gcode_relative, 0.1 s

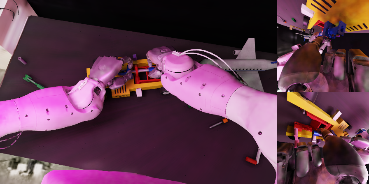R 542 6 70, -4 16 -99, -99 -10 3, 14, tips -44 -85 196, -43 -107 195, -26 -78 97, -6 -81 91, 13 -87 80. L 522 75 99, 40 -49 -77, 91 22 34, 3, tips -44 92 187, -45 102 187, -28 80 95, -8 83 91, 11 89 80. Camera 220 2 802, 30 5 -95, 16 -99 0

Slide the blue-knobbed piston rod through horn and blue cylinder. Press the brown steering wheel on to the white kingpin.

T1 G91 G1 X-0.4 Y2.0 Z-0.3 A0.0 B0.0 C0.0 S0.0
T2 G91 G1 X-0.5 Y0.3 Z0.0 A0.0 B0.0 C0.0 S4.2
